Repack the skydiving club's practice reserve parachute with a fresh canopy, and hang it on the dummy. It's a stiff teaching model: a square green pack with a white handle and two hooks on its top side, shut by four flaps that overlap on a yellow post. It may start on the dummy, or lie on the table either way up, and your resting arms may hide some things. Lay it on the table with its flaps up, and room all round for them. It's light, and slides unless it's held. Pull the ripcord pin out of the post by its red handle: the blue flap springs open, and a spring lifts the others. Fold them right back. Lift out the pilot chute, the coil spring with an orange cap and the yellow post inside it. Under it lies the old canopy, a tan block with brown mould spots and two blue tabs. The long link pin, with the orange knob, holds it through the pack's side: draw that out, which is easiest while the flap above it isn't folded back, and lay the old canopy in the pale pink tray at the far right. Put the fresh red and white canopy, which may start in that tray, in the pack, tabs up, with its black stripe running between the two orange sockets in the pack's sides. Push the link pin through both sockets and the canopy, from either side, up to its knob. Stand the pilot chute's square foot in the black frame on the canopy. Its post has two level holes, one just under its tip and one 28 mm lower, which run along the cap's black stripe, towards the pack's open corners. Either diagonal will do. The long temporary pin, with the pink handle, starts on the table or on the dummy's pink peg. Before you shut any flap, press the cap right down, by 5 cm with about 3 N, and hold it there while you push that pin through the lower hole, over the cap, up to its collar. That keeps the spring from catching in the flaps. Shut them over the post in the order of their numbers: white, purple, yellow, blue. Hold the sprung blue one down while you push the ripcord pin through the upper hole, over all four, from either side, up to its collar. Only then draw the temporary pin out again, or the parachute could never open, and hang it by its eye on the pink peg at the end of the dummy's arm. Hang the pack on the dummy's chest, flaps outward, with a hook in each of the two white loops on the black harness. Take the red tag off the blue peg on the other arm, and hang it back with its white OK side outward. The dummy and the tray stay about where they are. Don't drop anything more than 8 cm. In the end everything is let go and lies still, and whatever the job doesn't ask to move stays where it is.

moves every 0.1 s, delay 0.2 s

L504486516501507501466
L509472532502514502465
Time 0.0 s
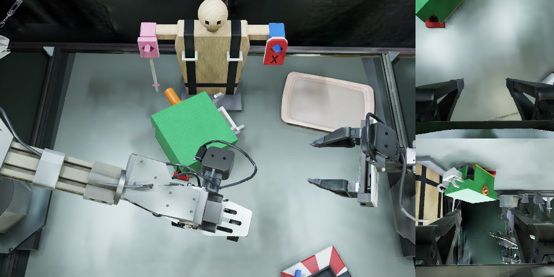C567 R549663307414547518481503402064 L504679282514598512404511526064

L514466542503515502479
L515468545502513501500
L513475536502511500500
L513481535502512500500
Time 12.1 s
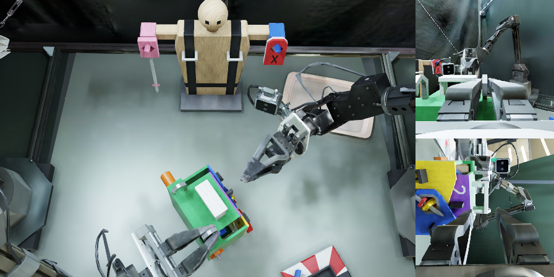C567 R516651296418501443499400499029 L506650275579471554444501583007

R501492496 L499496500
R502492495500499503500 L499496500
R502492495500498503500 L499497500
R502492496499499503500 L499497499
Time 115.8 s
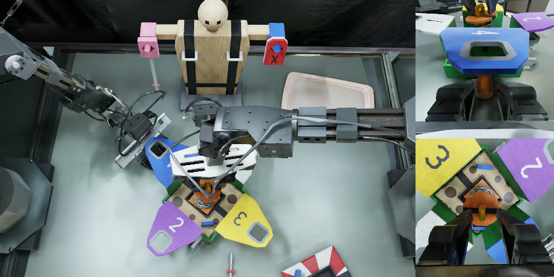C567 R501680300486598488403484483032 L484698313569535437567501574020

R504510495
R504511495
R505510495
R504507496
R502504497
R502505497
R500504498
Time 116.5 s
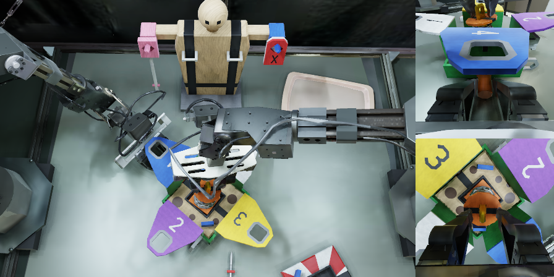C567 R501681300486598488403485483032 L484698313569535437567501574020

R501506498
R500505497
R500505498
R500505498
R500505498
R501506498
R500506498
R500506498
R500506498
R500506498
R501506498
R500504498
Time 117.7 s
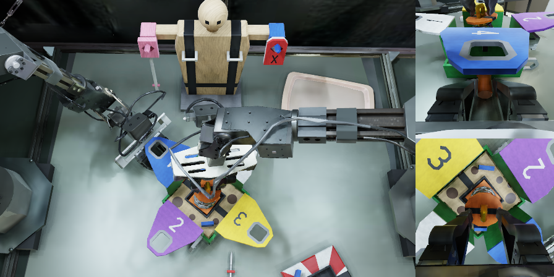C567 R501680300487598488403485483032 L484698313569535437567501574020

R500504498
R500504498
R500504498
R500504498
R500503498
R500502498
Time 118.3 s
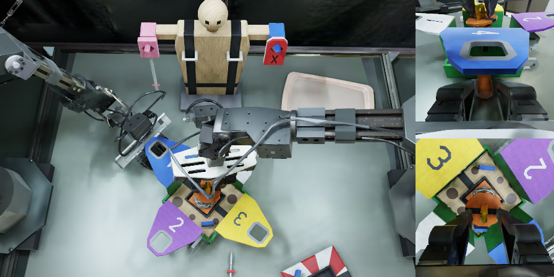C567 R501681300488599488403486483032 L484698313569535437567501574020

R499501498
hold
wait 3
R500499499500499500468
R500499499500499500468
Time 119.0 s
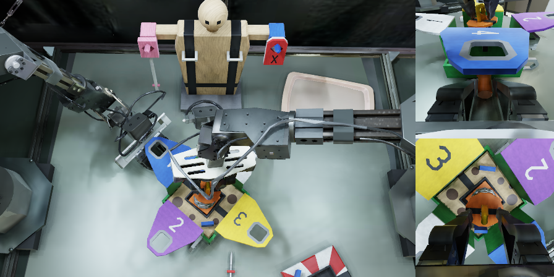C567 R501682299488599488403486482032 L484698313569535437567501574020

R500500499500500500482
R500500499500500500491
R500500499500500500491
R500500499500500500491
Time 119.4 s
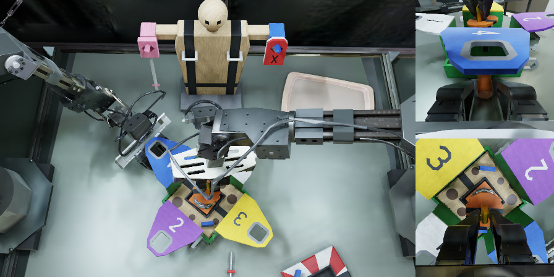C567 R501681299488599488403486482010 L484698313569535437567501574020

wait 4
R500481499
R500462499
R499447500
R499438502
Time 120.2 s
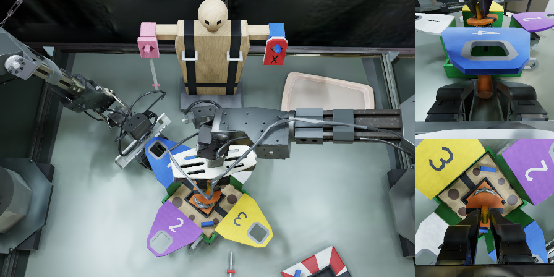C567 R502680299490599487403488481009 L484698313569536437567501574020

R501435502501499503492
R504434503502497503492
R512445504502491503492
R521457504503484503492
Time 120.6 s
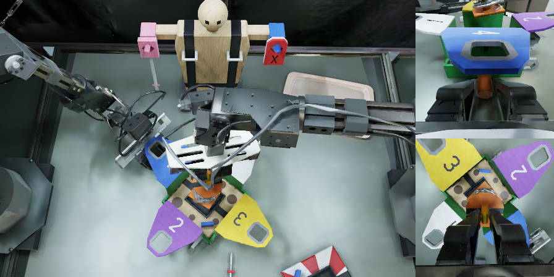C567 R502663299491599487403489480009 L484698313569536437567501574020

R526469504503481502492
R529475505504480501492
R530484506504480500492
R530489506503481500492
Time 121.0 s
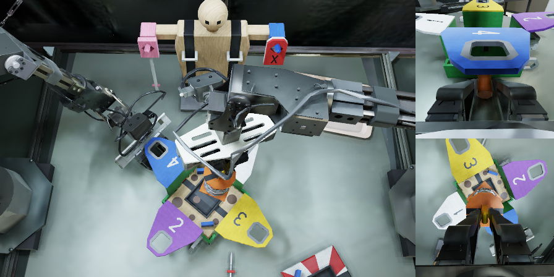C567 R508651299492599488409488459009 L484698313569536437567501574020

R530495506503481500492
R531498506503481500492
R531500507504481501492
R530502507504481501492
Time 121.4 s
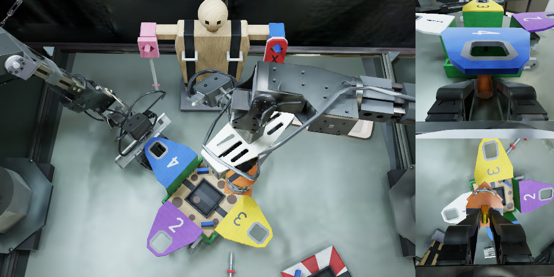C567 R518649299496599490424491436009 L484698313569536437567501574020

R530505508503481500492
R529509506503481500492
R530515506503481500492
R530518506504481500492
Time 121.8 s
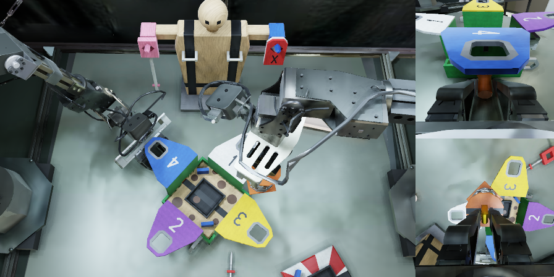C567 R527651300498600493443494418009 L484698313569536437567501574020

R529524506504481500492
R529528506503481500492
R520520504502488500492
R513519502501493500492
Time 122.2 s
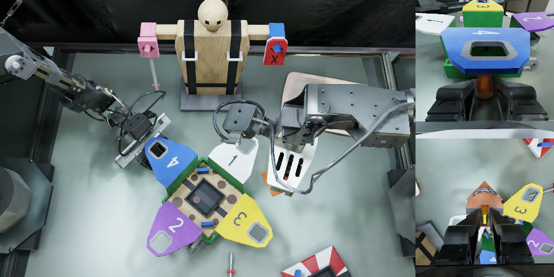C567 R537659301500600497467498406009 L484698313569536437567501574020

R510522502501495500492
R507525502501497500492
R505525501
R503525501
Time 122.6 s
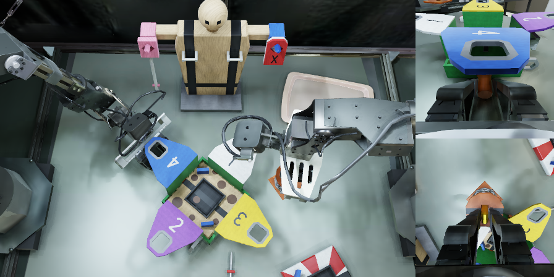C567 R541666302500600499477499403009 L484698313569536437567501574020

R503527501
R503528500
R503528500
R504519500
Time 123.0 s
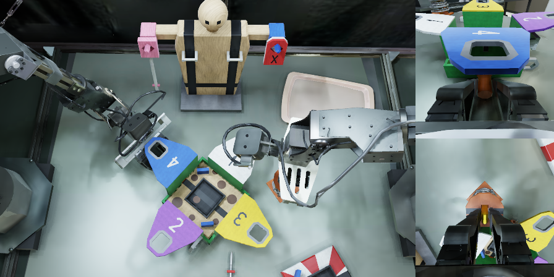C567 R541674302499600500478499403009 L484698313569536437567501574020

R504518501
R504518501
R504519501
R504514501
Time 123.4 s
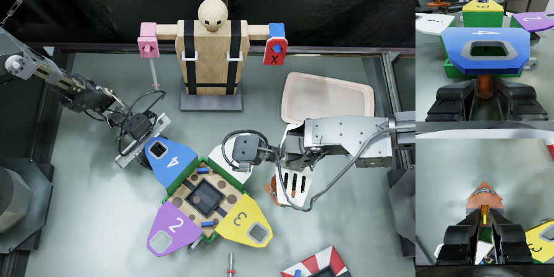C567 R541680302499600500478499402009 L484698313569536437567501574020

R505513501
R504512501
R504512501
R504512501
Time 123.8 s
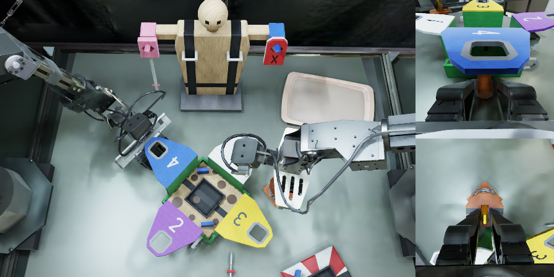C567 R541684302499600500478499402009 L484698313569536437567501574020

R505512501
R505511501
R504509501
R504506501
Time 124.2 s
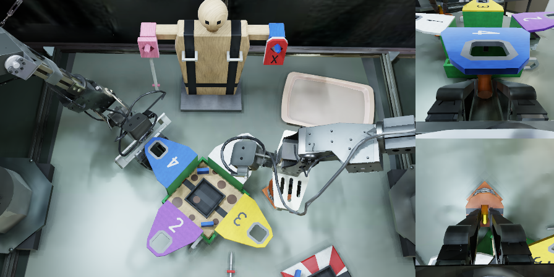C567 R541687302499600500478499402009 L484698313569536437567501574020

R505505501
R505504501
R504504501
R505504501
R505504501
R505504501
R504503501
R504503501
R505504501
R504503501
R505504501
R503503501
R502502501
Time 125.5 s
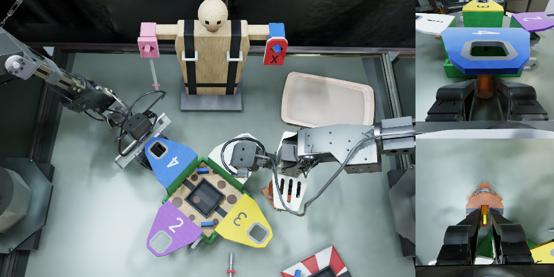C567 R541688302499600499478499402009 L484698313569536437567501574020

R502502502
R502502501
R501501501
R501501501
R501501501
R501501501
R501501502
R501501501
R501501501
hold
R501501501500500500524
R501501501500500500524
R501501501500501500518
R502501500
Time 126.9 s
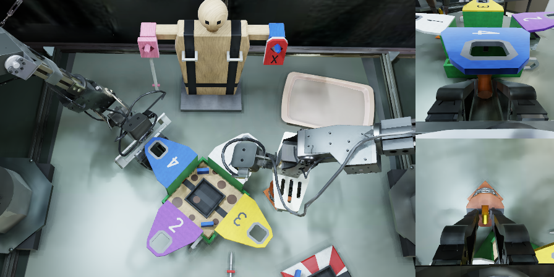C567 R542688302500600500478500402022 L484698313569536437567501574020

hold
hold
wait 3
R501485501
R500468500
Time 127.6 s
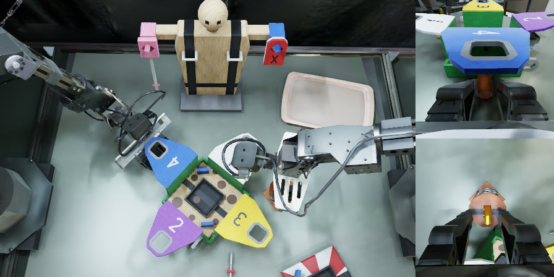C567 R542689302500600500478500402032 L484698313569536437567501574020

R488458501500503500500
R476454501500507502500
R464466502500511502500
R458479502500513502500
